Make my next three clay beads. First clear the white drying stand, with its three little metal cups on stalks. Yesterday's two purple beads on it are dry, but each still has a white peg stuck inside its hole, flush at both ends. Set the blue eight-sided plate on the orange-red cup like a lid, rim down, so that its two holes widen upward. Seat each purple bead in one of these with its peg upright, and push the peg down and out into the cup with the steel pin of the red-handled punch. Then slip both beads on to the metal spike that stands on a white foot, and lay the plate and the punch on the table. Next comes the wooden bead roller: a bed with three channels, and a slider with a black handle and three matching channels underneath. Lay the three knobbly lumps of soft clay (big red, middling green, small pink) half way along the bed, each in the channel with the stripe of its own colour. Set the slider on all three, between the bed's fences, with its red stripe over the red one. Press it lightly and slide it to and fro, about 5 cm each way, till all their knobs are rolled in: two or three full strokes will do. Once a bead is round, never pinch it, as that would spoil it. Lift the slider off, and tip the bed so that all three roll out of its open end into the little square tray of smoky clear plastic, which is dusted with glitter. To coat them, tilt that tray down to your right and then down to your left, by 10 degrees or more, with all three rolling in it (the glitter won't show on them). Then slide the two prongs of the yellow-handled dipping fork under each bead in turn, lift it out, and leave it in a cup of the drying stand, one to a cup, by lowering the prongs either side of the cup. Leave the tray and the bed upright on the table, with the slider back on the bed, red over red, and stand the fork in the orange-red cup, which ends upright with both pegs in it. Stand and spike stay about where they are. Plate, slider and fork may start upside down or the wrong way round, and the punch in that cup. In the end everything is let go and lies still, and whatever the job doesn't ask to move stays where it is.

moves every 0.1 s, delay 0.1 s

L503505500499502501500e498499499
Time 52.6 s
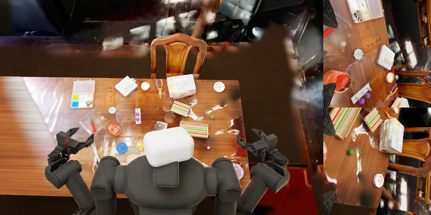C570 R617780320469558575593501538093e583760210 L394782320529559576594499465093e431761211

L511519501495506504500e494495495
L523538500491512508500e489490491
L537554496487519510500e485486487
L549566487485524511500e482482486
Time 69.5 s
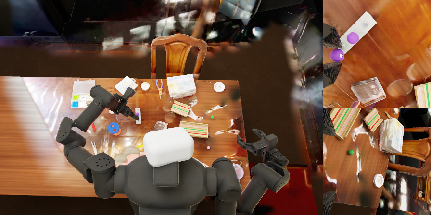C570 R617780320469558575593501538093e583760210 L461818349543590494570462439024e398736293

L541458519509499485490e504513494
L532463515508499487490e503511493
L515481508504499494490e502506497
L504495502
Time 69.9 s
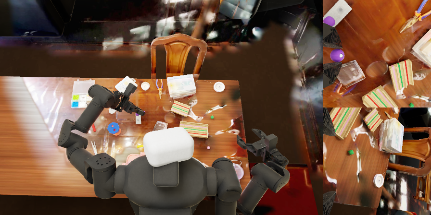C570 R617780320469558575593501538093e583760210 L473805354557582503565458437024e399739292

hold
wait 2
L503500501500500499490e501502499
L509500505502499496490e503507497
L517499511504497492490e504513492
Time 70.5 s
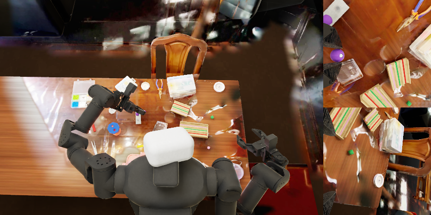C570 R617780320469558575593501538093e583760210 L474804355558581504564457437024e400741290

L523498515507496489490e506519487
L525495519509495486490e508524481
L523493521510493483490e510527475
L516491523512491482490e511529469
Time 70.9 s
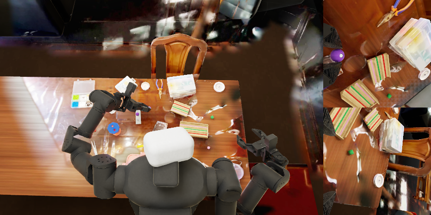C570 R617780320469558575593501538093e583760210 L484802363572567518560453435024e402749283

L504491522514490483490e512530462
L491491519515488485490e513529455
L476493514515487487490e514526449
L461497506516486490490e514522444
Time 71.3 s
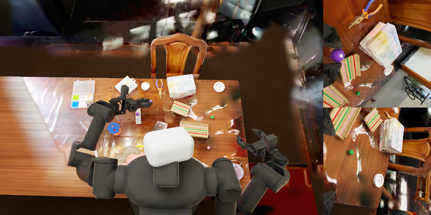C570 R617780320469558575593501538093e583760210 L483798371580546539559453434024e406759269

L446502496516485495490e514516439
L437508482515486500490e514510436
L431511471513488504490e514504436
L430514460510490508490e514497438
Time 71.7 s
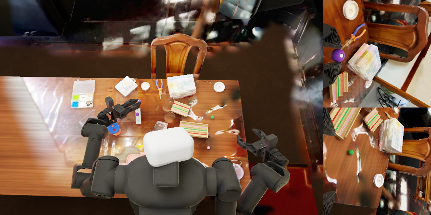C570 R617780320469558575593501538093e583760210 L458799368572529563570468436024e411764243

L432515452508491512490e513492440
L438515446506494514490e513487444
L446514444504496515490e512484450
L455511447502498514490e510483458
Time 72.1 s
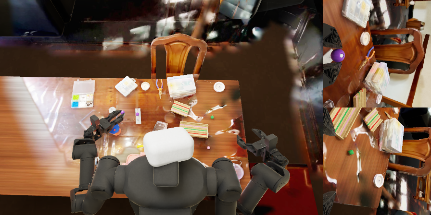C570 R617780320469558575593501538093e583760210 L436804351562533572578486439024e415762223

L466509453500500512490e508484466
L475507465499500510490e506487476
L485503479500500506490e504492486
L494500491e502496494
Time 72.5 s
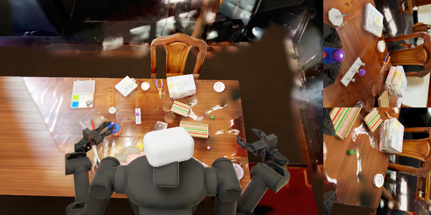C570 R617780320469558575593501538093e583760210 L422807334555541572579500439024e418756211

L498501498
hold
hold
hold
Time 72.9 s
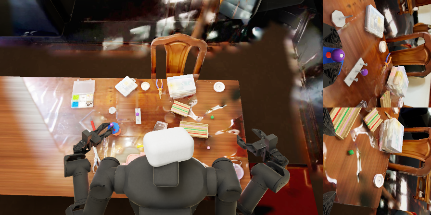C570 R617780320469558575593501538093e583760210 L422808334555542572580500439024e418756210

hold
L500501500
L500503500499500501490
L501503500
L501502500
L501503500499500500490
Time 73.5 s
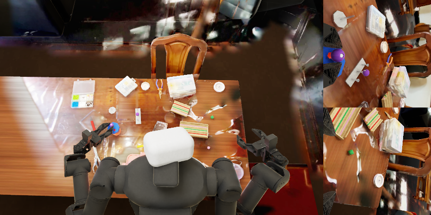C570 R617780320469558575593501538093e583760210 L421808334555543572580500440024e418755210

L500503500e493496500
L500503501499500501490e492496500
L501505499498501501490
L502504498
